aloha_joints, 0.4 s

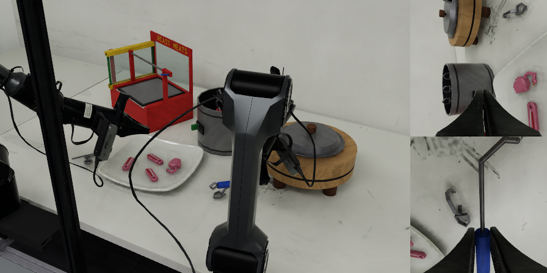R joints 10 97 -57 23 53 36, 287 -171 73, -1 33 -94, -62 -74 -25, 14. L joints -38 71 -21 17 -23 69, 255 75 158, 66 -63 -41, -39 17 -90, 0. Camera -546 -541 711, 76 42 -50, 49 -87 0
[-0.669, 1.239, -0.363, 0.290, -0.406, 1.212, 0.00, 0.178, 1.687, -1.003, 0.404, 0.930, 0.633, 0.14]

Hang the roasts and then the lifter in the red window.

[-0.776, 1.175, -0.309, 0.253, -0.383, 1.415, 0.15, 0.344, 1.661, -1.050, 0.508, 0.924, 0.569, 0.00]
